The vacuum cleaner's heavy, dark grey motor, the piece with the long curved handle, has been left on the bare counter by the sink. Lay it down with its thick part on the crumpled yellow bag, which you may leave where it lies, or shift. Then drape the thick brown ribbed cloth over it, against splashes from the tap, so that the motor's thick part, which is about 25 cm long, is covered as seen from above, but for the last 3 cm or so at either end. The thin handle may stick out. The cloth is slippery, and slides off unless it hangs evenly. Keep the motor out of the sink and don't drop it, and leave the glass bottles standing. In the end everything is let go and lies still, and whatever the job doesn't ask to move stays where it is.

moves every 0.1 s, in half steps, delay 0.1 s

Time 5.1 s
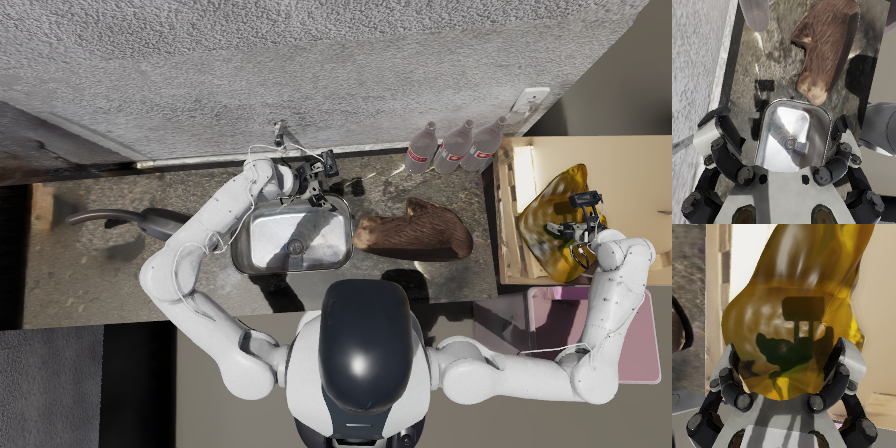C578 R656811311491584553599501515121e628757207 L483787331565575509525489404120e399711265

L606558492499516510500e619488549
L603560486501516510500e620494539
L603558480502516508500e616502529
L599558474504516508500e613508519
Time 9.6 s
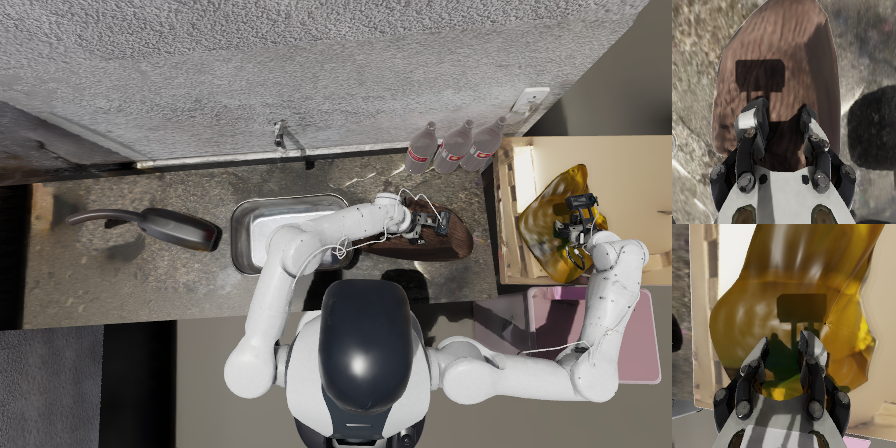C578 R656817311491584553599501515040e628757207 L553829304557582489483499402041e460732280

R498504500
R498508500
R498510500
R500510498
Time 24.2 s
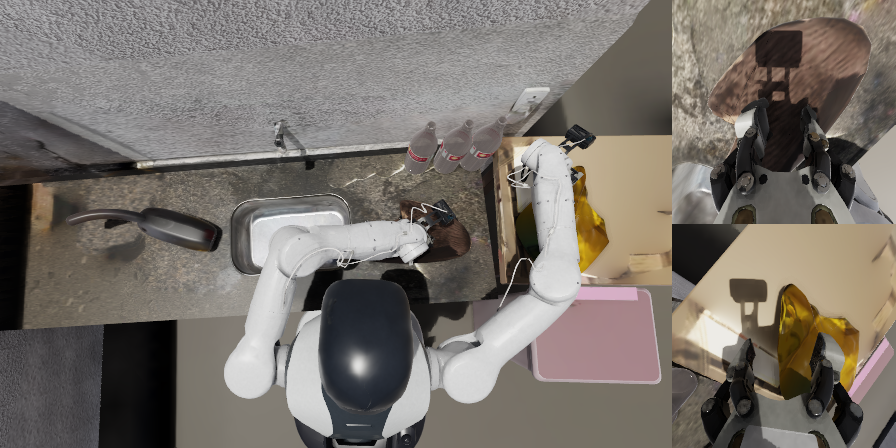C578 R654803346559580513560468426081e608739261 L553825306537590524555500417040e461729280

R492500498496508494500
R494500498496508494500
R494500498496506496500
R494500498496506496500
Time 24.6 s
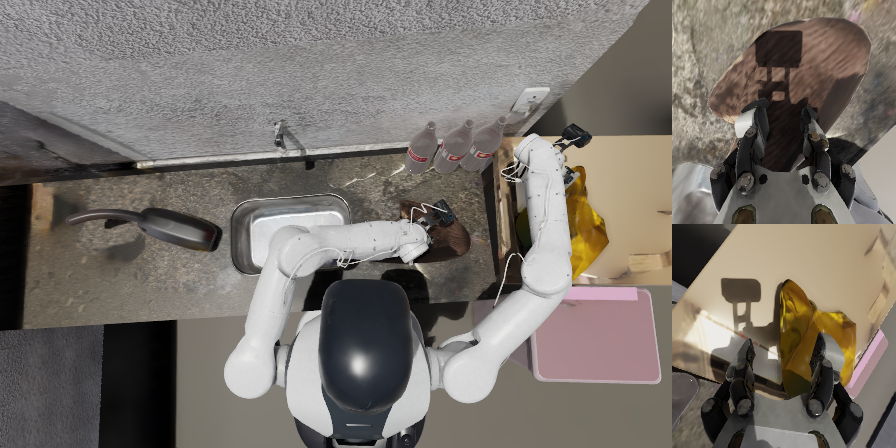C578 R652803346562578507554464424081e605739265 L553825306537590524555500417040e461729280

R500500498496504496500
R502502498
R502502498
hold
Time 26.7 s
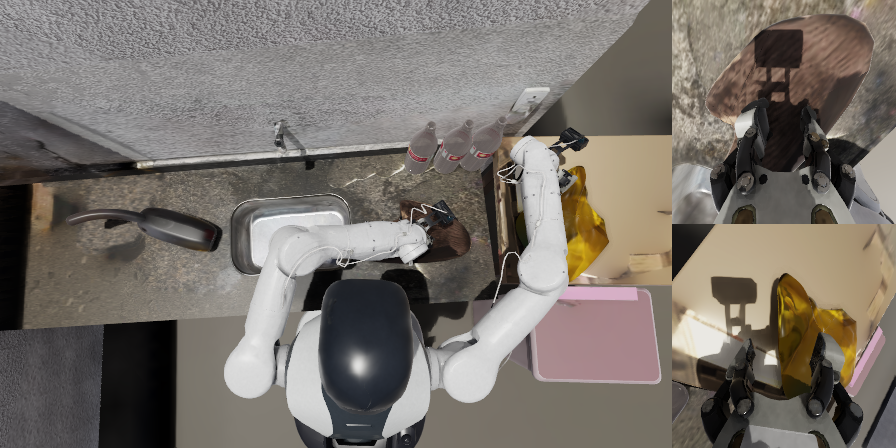C578 R653807344564577504552461424081e604741266 L553826305536590524555500417040e460731280

R500508498e500492500
R502508498502502502500e498490500 L500502500
R504502498
R502502500
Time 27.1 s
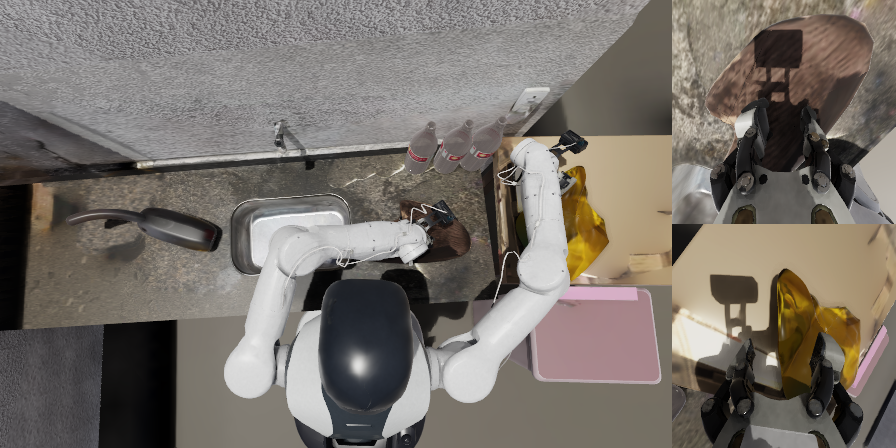C578 R654809343563577504552462423081e604740265 L553826305536590524555500417040e460731280

R500504500 L500502500
R502506498 L500504500
R502508498
R502508498
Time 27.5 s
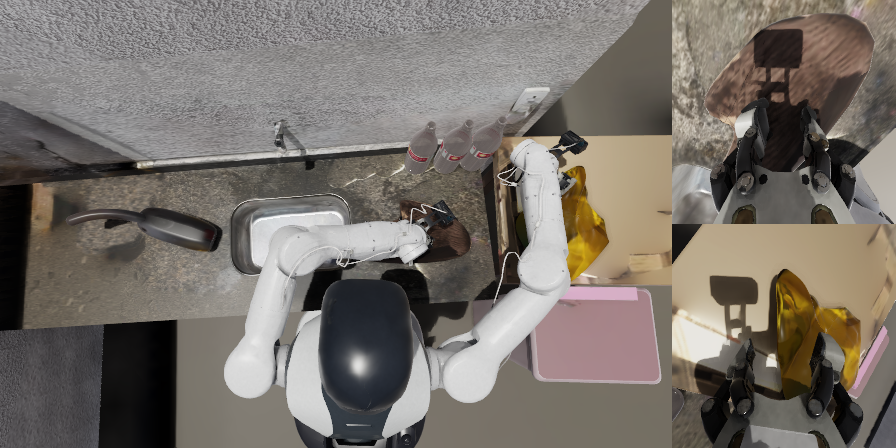C578 R654810343564577504552461423081e604740265 L553827305536590524555500417040e460731280

R500508498 L500502500
R500510498
R500508498 L500502500502500502500
R502508498 L500502500
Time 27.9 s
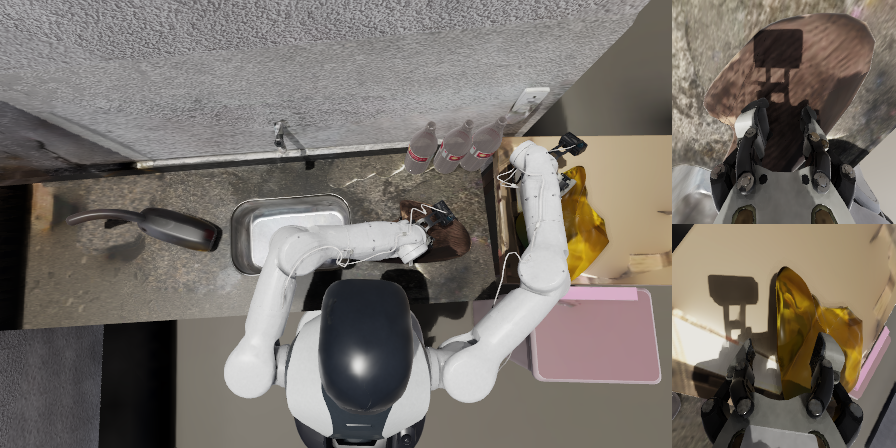C578 R654812342564577504552461423081e605741265 L553827305536590524556500417040e460732280

R502508498e498490500 L500504498
R500508498e498490500
R504502498
R500504500 L500502500
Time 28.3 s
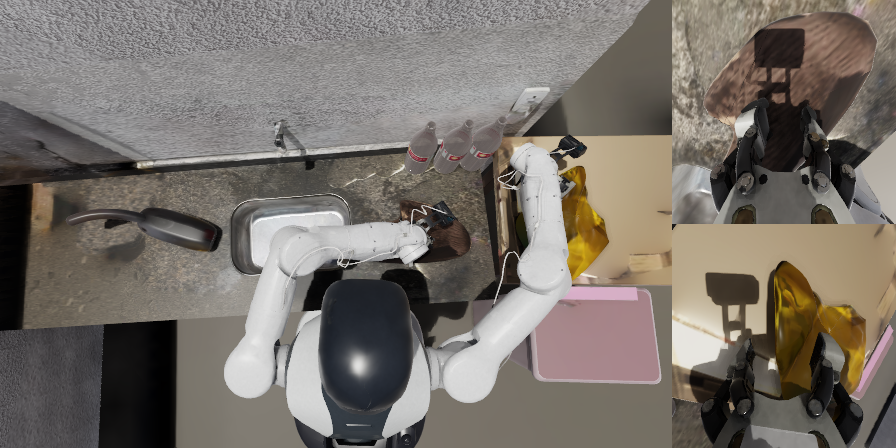C578 R655814341563578504551462423081e605741265 L553827305536590525555501417040e461732280

R502504500
L500506500
L500508500
L498510500
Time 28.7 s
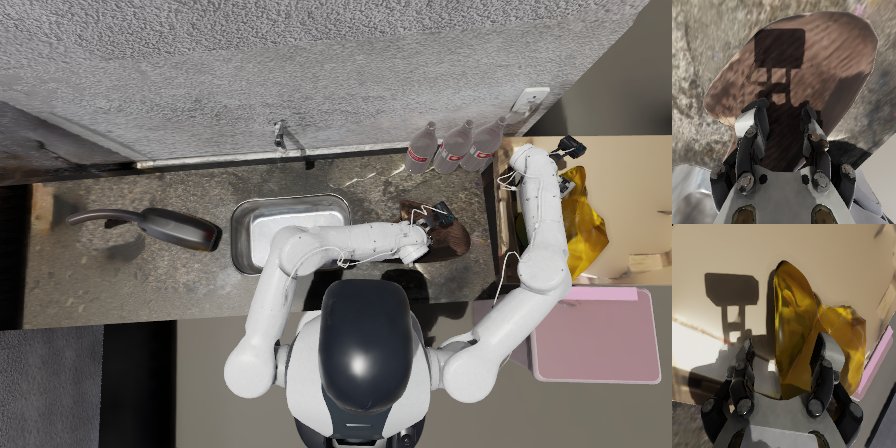C578 R655814341563577504551461423081e605741265 L553828305536590525555501417040e461732280

L500508500
Re494488502 L500508500
Re494486502 L500508500
R502494500 L500510500
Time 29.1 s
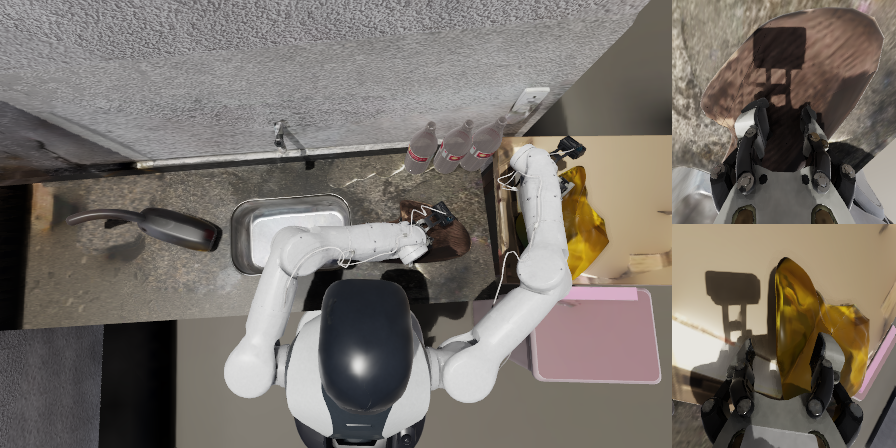C578 R655815341563578504552462423081e605740265 L553829305536590525556501417040e461733280

L500508498
L500510498
L500510498
L500500500
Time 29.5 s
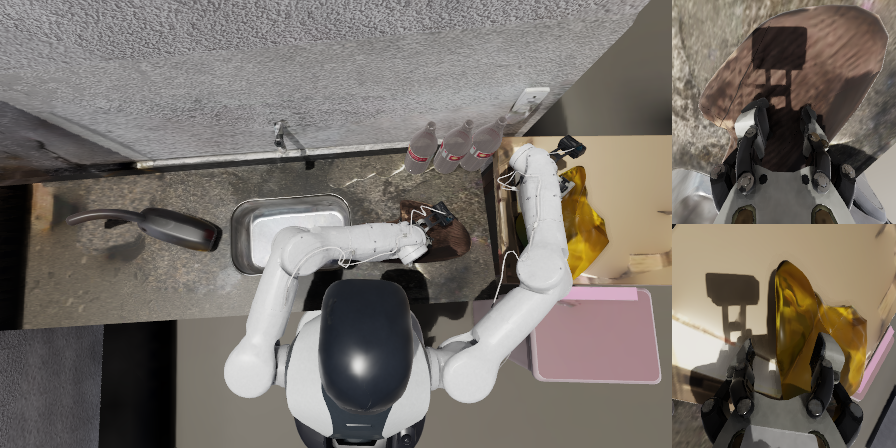C578 R655814341563577504552462423081e604740265 L553830306536590525556501417040e462734280

L500500500
hold
hold
hold
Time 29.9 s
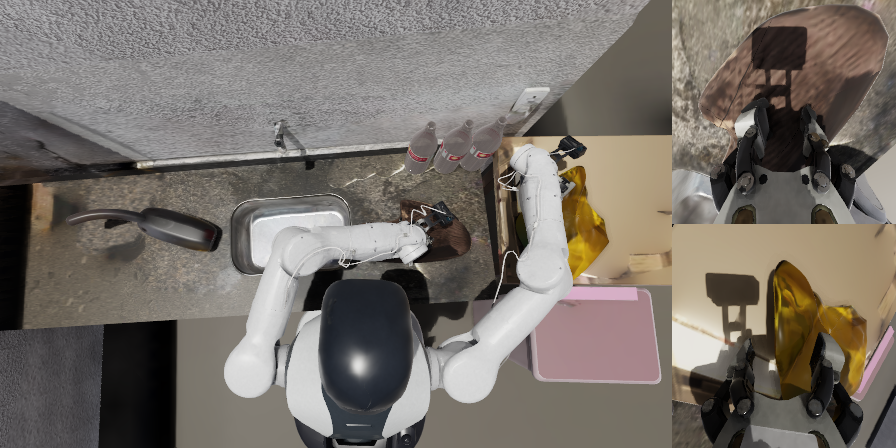C578 R655814341563577504552462423081e604739265 L553830306536590525556501417040e462734280

hold
R500500500500500500460 L500502498500500500460
R500500500500500500460 L500502498500500500460
R500500500500500500460 L500502498500500500473
R500500500500500500460 L498502496500500500492
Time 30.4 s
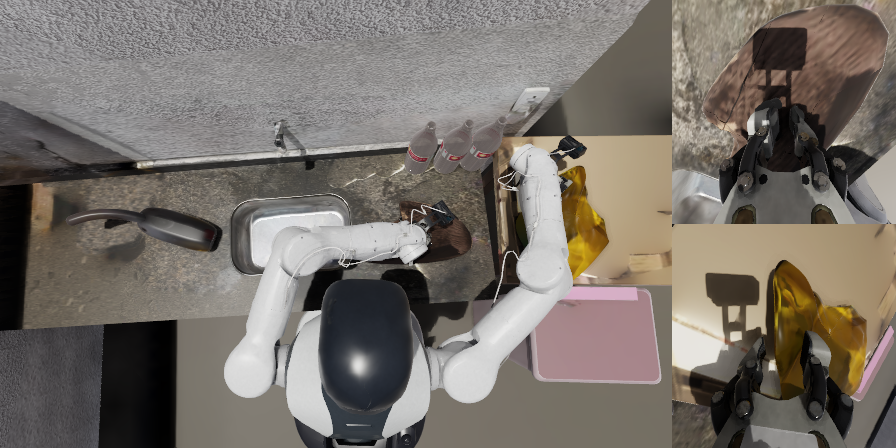C578 R655814341563577504551462423046e604739265 L553830306536590526556501417010e462734280

R498504500500500500460 L498502498500500500492
R498504498500500500460 L500500498500500500492
R500504498498500502460 L500500500
R500504498498500502460
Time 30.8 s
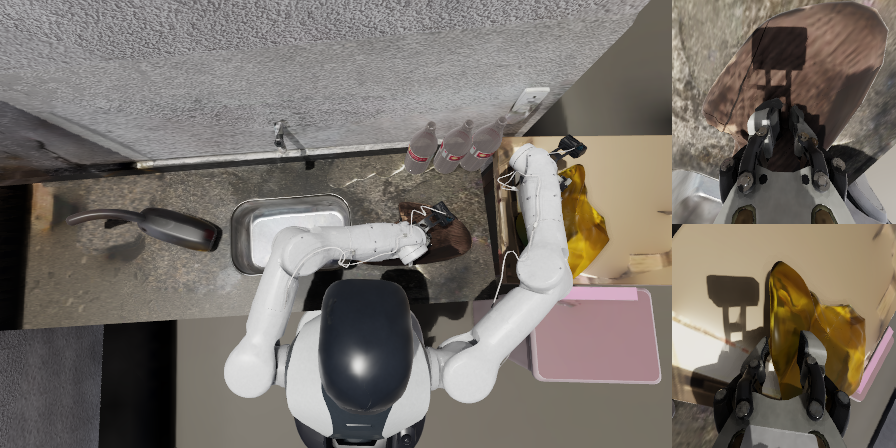C578 R655814341564577504551462423040e604739265 L553830306536590525556501417009e462734280

R500502498 L498488500
R498500496 L498476500
R498500496 L500468502
R498500496 L502466504
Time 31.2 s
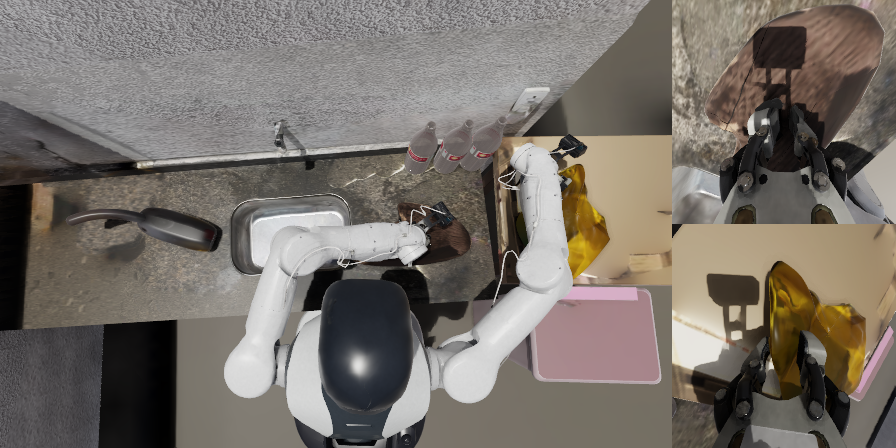C578 R655813342563577504552462423039e604739265 L552829305536590525556501417009e461732280

R500500496 L500466504
R500500494 L498464504
R500502494500500500466 L498464502
R500502496500500500467 L498464502
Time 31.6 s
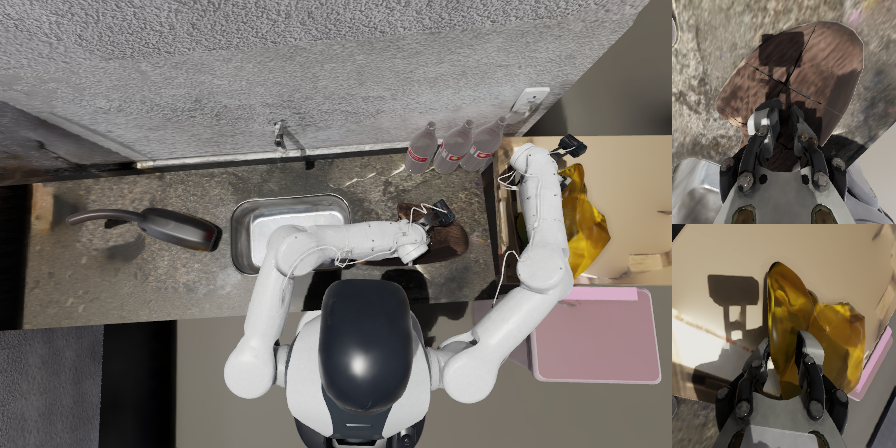C578 R655813341563577505552462423033e604738265 L551823305536590525556501417009e459729280

R500500496500500500467e492488504 L500464502
R500500496e492486504 L500462504
R500498496 L500464504
L498464504
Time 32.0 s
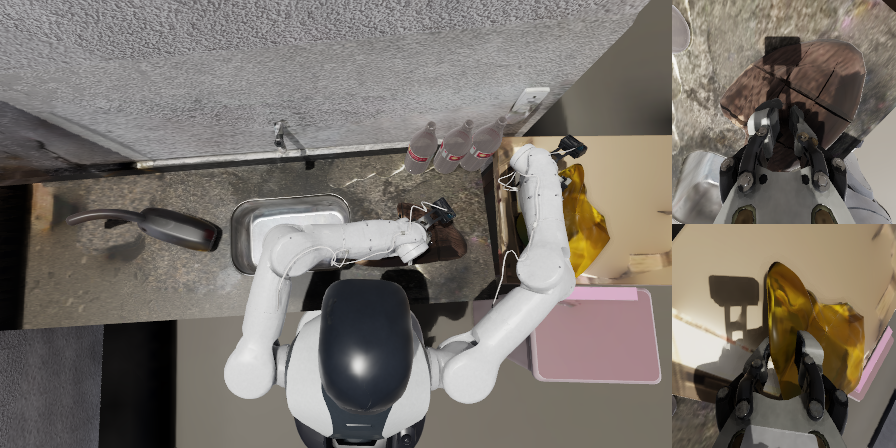C578 R654813341563577505552462423032e604737265 L551817305535590525556501417009e457725280

R500498498 L496464502
L494464502
R500498496 L494464504
R500496496 L496464504
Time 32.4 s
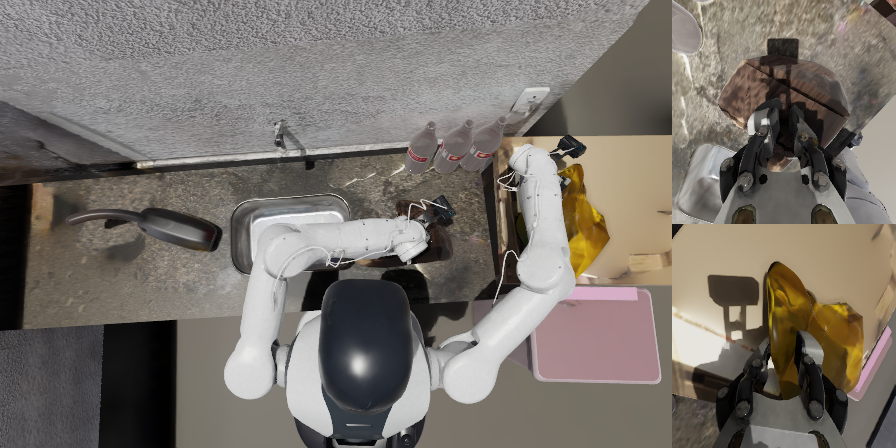C578 R654813341564577505552462424032e604736265 L549811306535590525556501417009e455721279

R502496498e490488505 L496464502
R502496498e488486507 L496464502
R504494498 L496466502
R502494498 L494468502
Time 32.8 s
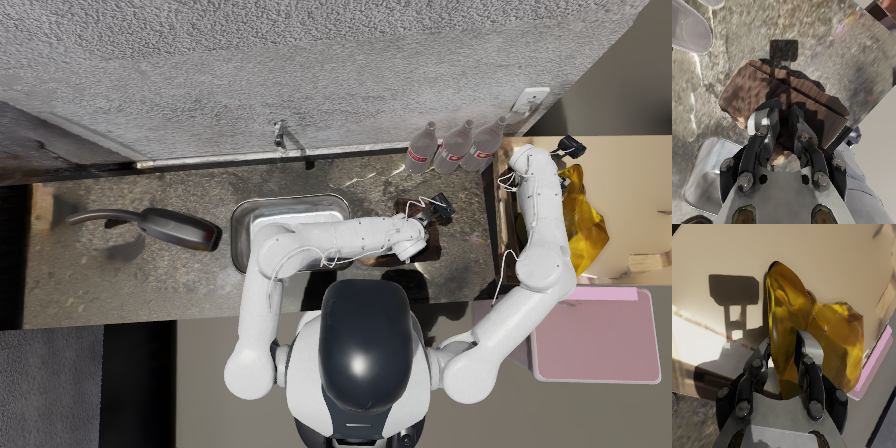C578 R654813341563577505552462424032e603735265 L547806306535590525556501417009e453718279

R502494500 L490470503
R502494500 L486470503e487466487
R504494500 L486468503e489464485
R504494500 L484468509
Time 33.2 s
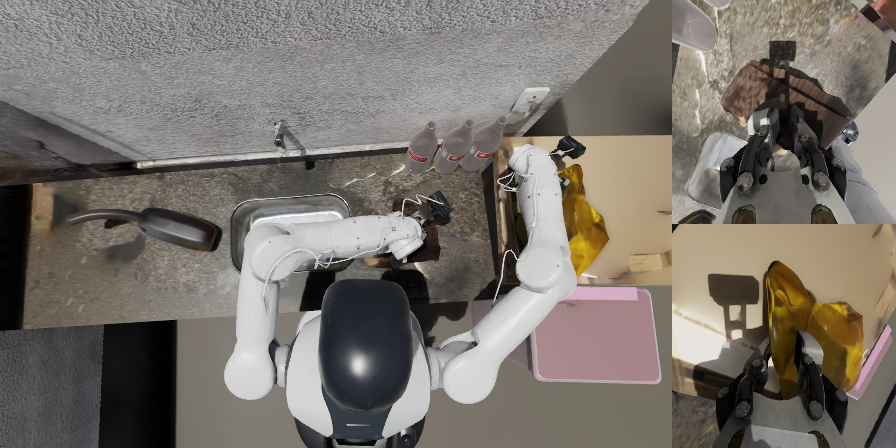C578 R654812340563577504552462423031e603734265 L544800306536590525556501417009e449713277

R500494500 L484468507
R500494500e486486507 L484470503
R500496500e484486509 L488472503
R502494500 L488472503e489472485
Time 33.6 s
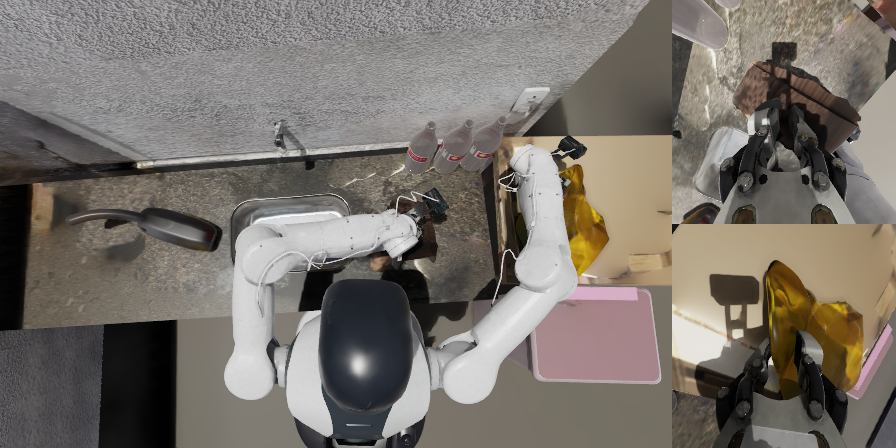C578 R654812340563578504552462423031e602733265 L541796307535590525556501417009e447709276

R500496500 L486472503e489468483
R500496500 L483470509
R500496500 L482470507
L482470505
